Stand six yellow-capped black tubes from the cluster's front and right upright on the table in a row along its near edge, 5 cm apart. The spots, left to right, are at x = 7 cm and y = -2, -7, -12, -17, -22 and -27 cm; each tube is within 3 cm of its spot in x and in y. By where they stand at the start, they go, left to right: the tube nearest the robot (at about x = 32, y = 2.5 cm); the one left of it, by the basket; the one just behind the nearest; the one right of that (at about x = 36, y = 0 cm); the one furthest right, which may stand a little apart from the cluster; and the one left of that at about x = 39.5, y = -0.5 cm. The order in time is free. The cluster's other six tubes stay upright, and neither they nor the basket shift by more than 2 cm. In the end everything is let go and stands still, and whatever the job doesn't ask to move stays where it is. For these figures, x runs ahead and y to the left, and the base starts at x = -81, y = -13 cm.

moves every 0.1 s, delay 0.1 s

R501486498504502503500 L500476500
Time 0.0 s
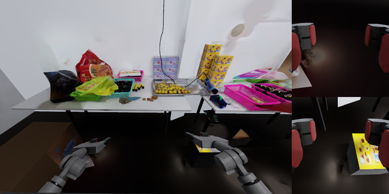C533 R608694395503567574600500497106e612638244 L394714396498568573600501502106e390639247 E500532

R501474495508505507500 L503447503
R502471494511507509500e505500469 L503440504
R501472493511508509500e501499467 L503440504
R502471493511507508500 L503442502
R501470494511507508500 L503440503
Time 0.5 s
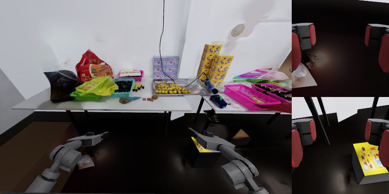C533 R609679393504553585598513487106e612638233 L393690396497569573600501503106e388638251 E500532

R501470494509504507500 L502453503
R501471494507501505500 L502465503
R502471494506501504500 L503470502
R502471494506501505500 L503469502
R501469494506499504500e506471480 L503467503
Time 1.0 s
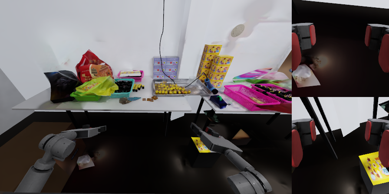C533 R610663390503540592596525485106e608636221 L393671396497569572600501503106e389635260 E500532

R501467494506498503500 L504467503
R501468494506496501500 L503467502
R501469494505495500500 L503466502e602468519
R502468494504492497500 L504466502
R502470494504489495500 L510470500e548462512
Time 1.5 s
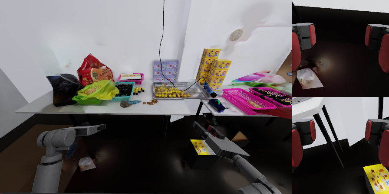C533 R611655389497530595596528495106e616630215 L392665399497568573600502502106e412632266 E500532

R502468494502488494500 L505467502e510469506
R502467495501488493500 L502467502
R503468494501488493500 L501467502
R503468494500487493500 L502467502
R503468494498486492500 L502467502
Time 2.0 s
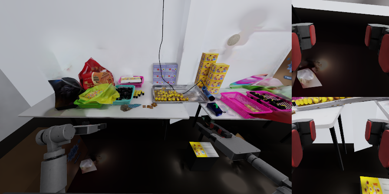C533 R609656380481527594597517515106e640625207 L390670392498569573600501502106e419634264 E500532

R504468494497486491500 L502467501
R504467494497488492500 L502467501
R503467495496491494500 L502467502501500500500
R502481497497495497500 L502478501502500500500
R503480497497495497500 L502478501
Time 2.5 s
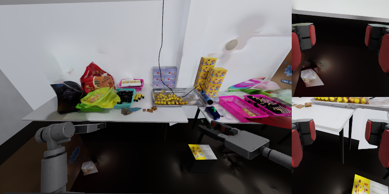C533 R607647379464537586593504537106e664588220 L387662396498569572600502502106e416627268 E500532

R502471495496493496500 L502472501
R504468494496493494500 L501467502
R505465496496492494500 L501467502
R503480497497495497500 L502479501
R503490501 L502490501
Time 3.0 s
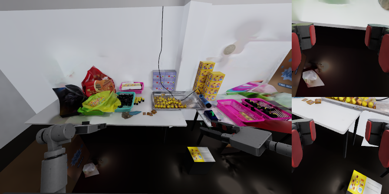C533 R617646374456546577587500549106e682569227 L397663390497569572600502503106e427628262 E500532

L502495501e501501508
L502496502e502503511
L502496503e501503511
L502498502e501504510
L501498501e501504510
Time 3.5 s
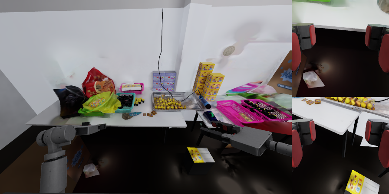C532 R612647382457547577587499549106e676567235 L390663398497568573600502503106e421628269 E500532

Le500504509
Le500503508
Le500503509
B505498505
B509497510
B514495513
B517494516
B518493518
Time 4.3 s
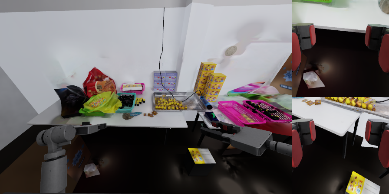C532 R612647383456547577587500549106e676567237 L390662399497568573600501503106e421628269 E500532

B519492518
B519492519
B519492519
B519492519
B519492519
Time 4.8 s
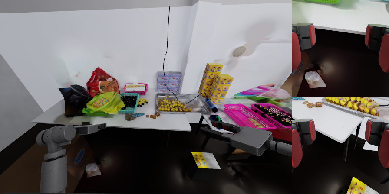C533 R611650375457547577587500549106e674571228 L390666392497568573600501502106e420631263 E500532

B518492519
B518492519
B518493519
B519493519
B519493519
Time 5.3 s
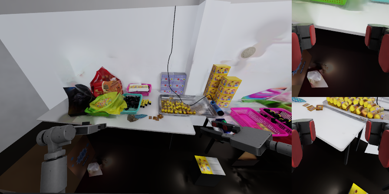C533 R618650378457547577587500549106e681570230 L396666395497568573600501502106e426631265 E500532

B519492519
B519492519
B519492519
B519492519
B518492519
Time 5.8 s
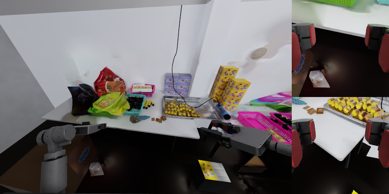C533 R614648376457547577587500549106e677568229 L393663394497568573600501502106e423628264 E500532

B518492519
B518492519
B518492519
B519492519
B519492519
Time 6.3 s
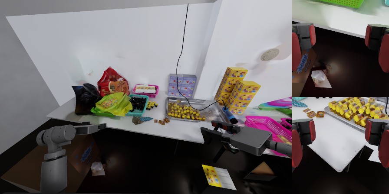C533 R615650377457547577587500549106e679570230 L394665393497568573600501503106e425631264 E500532

B519492519
B519492519
B518492519
B518492519
B518493519
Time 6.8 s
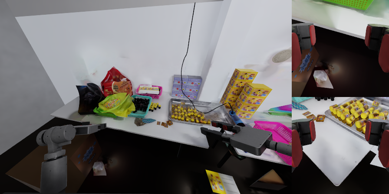C533 R616651377457547577587500549106e679571230 L394667394497568573600501502106e424632264 E500532

B518493519
B519492519
B519492519
B519492519
B519492519
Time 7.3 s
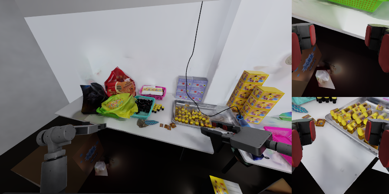C532 R614650380457547577587500549106e677570233 L393666397498568573600501502106e423631268 E500532

B518492519
B518492519
B518492519
B518492519
B518492519
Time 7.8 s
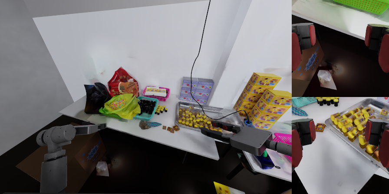C532 R612649380457547577587500549106e676570233 L390665395497568573600501503106e421630266 E500532

B518492520
B519492519
B519492519
B519492519
B518492519
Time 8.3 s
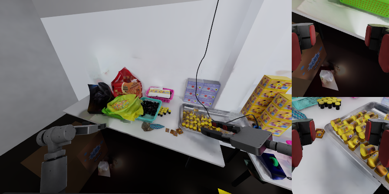C534 R617650377458547577588500548106e679570229 L396666396498568573600501502106e425631266 E500532

B518492519
B518492519
B518492519
B518492519
B518492519
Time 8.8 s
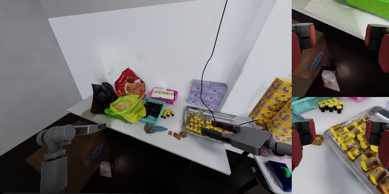C532 R618650377458547577588500548106e680570229 L397666395498568573600501502106e426631265 E500532

B518492519
B518492519
B519492519
B519492519
B519493519
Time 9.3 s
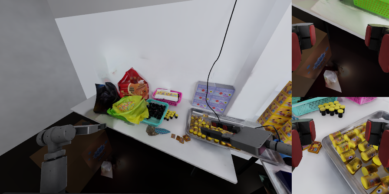C533 R612651377458547577588500548106e674571229 L391666396498568573600501502106e420631266 E500532

B519493519
B519493520
B519493520
B519494519
B519494519
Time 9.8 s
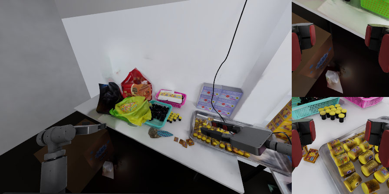C533 R614649377457547577588500548106e677569230 L393665395498568573600501502106e422630266 E500532

B519494519
B519494519
B519494519
B519494519
B519494519
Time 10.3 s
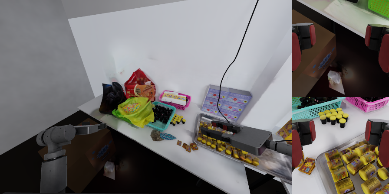C532 R616644380457547577587500549106e679565233 L395660398497568573600501502106e425625268 E500532

B519494519
B519494519
B519494519
B519494519
B519493519
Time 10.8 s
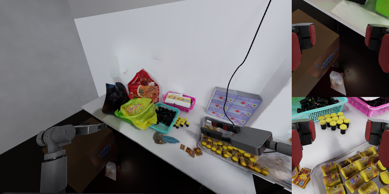C533 R613648378458547577588500548106e675568230 L391664396498568573600501502106e420629267 E500532

B519493519
B519493519
B519494519
B519494519
B519494520
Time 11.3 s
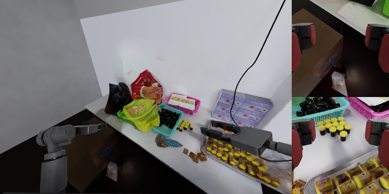C533 R614649376458547578588500548106e675569228 L393664395498568573600501501106e421629265 E500532

B519494519
B519494519
B519494519
B519493519
B519493519
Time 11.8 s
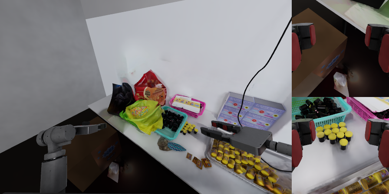C533 R615652376457547577587500549106e679573229 L394668393497568573600501503106e424633263 E500532

B519493519
B519494519
B519494519
B519494519
B520494519
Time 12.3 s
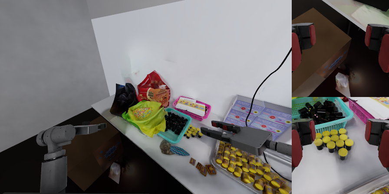C533 R615650377457547577587500549106e679570230 L394666394497568573600501503106e424631264 E500532

B515495515
B510497510
B506498506
hold
hold
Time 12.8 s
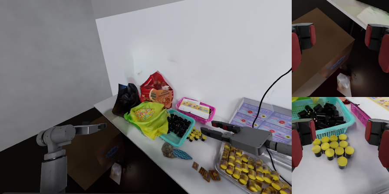C533 R616650378458547577588500548106e678570230 L395665396498568573600501502106e424630266 E499532

hold
hold
hold
E365531
E365531
E413510
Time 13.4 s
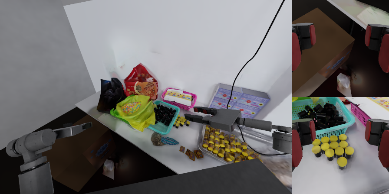C537 R593652394446547570579500562106e678572259 L372668377486568572598501518106e421633254 E489536

E477501
hold
hold
R498502499e500506498
R494506497502499502500e500517496
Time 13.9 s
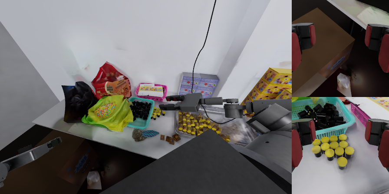C538 R539647416427547550557500582106e661569311 L333663333465568564589501546106e417628230 E473538

R493513494503498503500e499530491
R499523492501500503500e498539483
R510534490501501502500e498542474
R523543489500503501500e497540467
R532548487498505499500e497533463
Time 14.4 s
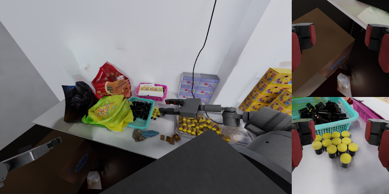C538 R540657413425542552557499582106e660584304 L333663333465568564589501546106e417628230 E473538

R533545486497505497500e497524466
R523531488498504498500e498514477
R509513494e499505490
R502503499
hold
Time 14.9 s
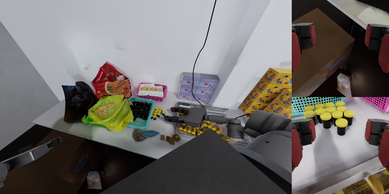C538 R552674408430546555562500578106e659594292 L333663333465568564589501546106e417628230 E473538

hold
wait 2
R496504503
R493507506
R492507509
R491509507
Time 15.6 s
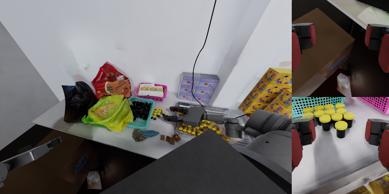C538 R549675410430545555562500579106e657596293 L333663333465568564589501546106e417628230 E473538

R493507506
R493507507
R491507508500499500500
R491506508
R493504508501500500460
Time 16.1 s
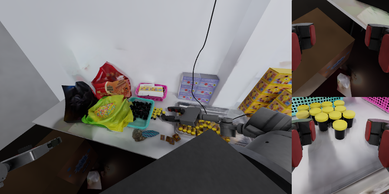C538 R545679414430545555562500579106e654600298 L333663333465568564589501546106e417628230 E473538

R493503506501500500460
R496502503500500500460
R499500501500500500460
R500501500500500500485
hold
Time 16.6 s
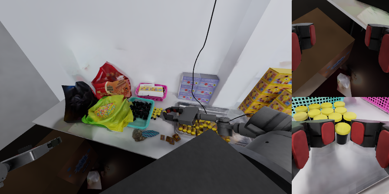C538 R543679416429545555561500579011e652602299 L333663333465568564589501546106e417628230 E473538

hold
hold
R508492494
R516484488
R517468488
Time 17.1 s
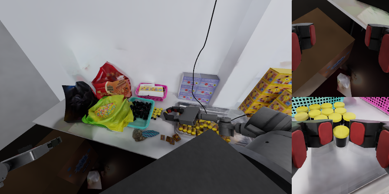C538 R545677414430545555561499579009e654600298 L333663333465568564589501546106e417628230 E473538

R514454489
R508472494
R503495497
R501502499
hold
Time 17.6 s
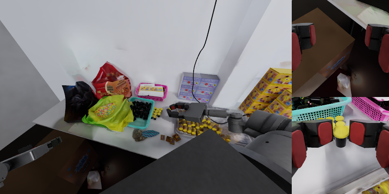C538 R549663411429544555561499579009e661588295 L333663333465568564589501546106e417628230 E473538

hold
hold
R497500496e500501498
R489497484501497503500e499507490
R482493469502494506500e497515478
R480489455502494508500e495520464
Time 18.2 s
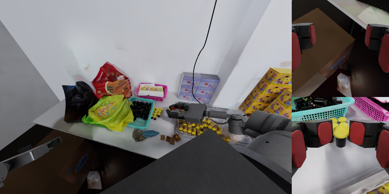C539 R547662407427542554559500581008e660590290 L333663333465568564589501546106e417628230 E473538

R485490445503494508500e492521451
R493492439504494507500e488518441
R504496435504496505500e484511433
R515503430503497502500e480502426
R524511426501498498500e475493425
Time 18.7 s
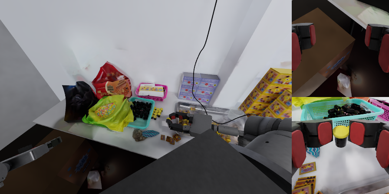C539 R543658375417529548551501586008e654597262 L333663334465568564589501546106e417628230 E473538

R529518424499499495500e471484427
R530522423497500493500e469477434
R529523426496500492500e468473444
R526521434495499492500e471475456
R520516449495500494500e477480470
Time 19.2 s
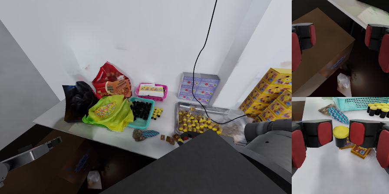C539 R557668336420540546549499587008e639589229 L333663334465568564589501546106e417628230 E473538

R511509469497500496500e486487483
R503504488e495495494
R501501498
hold
hold
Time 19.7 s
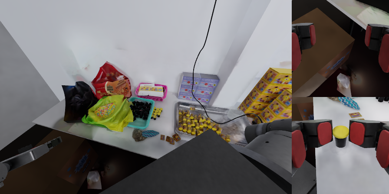C539 R561671324422546543549500587008e633583221 L333663334465568564589501546106e417628230 E473538

hold
R499505503
R500510506
R500510507500500501500
R500508505
R500507504
R500508503
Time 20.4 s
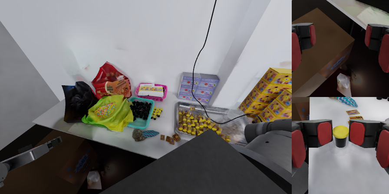C539 R562675327422545544549500587008e634587224 L333663334465568564589501546106e417628230 E473538

R500509501
R500505500500500500540
R500501500500500500540
R500492500500500500537
R500484500500500500538
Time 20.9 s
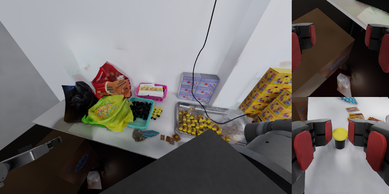C539 R562677328422545544549499587057e634588224 L333663334465568564589501546106e417628230 E473538

R500466500500500500539
R500451500500500500540
R500470499500500500507
R501494499
R501502499
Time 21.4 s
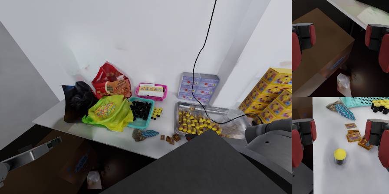C539 R561661328422544544548499588106e636579221 L333663334465568564589501546106e417628230 E473538

hold
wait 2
R498501506500501501500e502505503
R491502524501502504500e507517512
R483503545503503507500e511533524
R476503564504505508500e513544535
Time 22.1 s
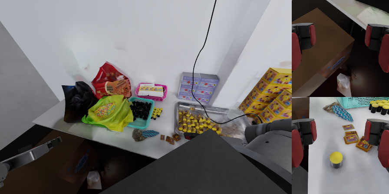C539 R559662334421541546550500586106e637584226 L333663334465568564589501546106e417628230 E473538

R471504576503505508500e513549547
R470506584502505508500e512550558
R471507590502506506500e509546566
R475507591502506503500e506538570
R482506589501506500500e503528570
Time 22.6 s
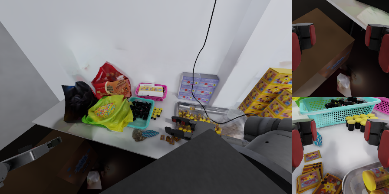C539 R545666377422528555559503581106e643607253 L333663333465568564589501546106e417628230 E473538

R491505583501506498500e501518564
R499502572502506497500e500510554
R503501556501505497500e499504540
R503500534501503498500e499502524
R502499513e500500509
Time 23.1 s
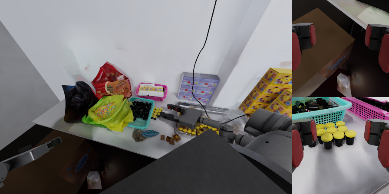C539 R543668414429530564567500574106e644615281 L333663333465568564589501546106e417628230 E473538

R501500502
hold
hold
hold
R497503505
R495506509
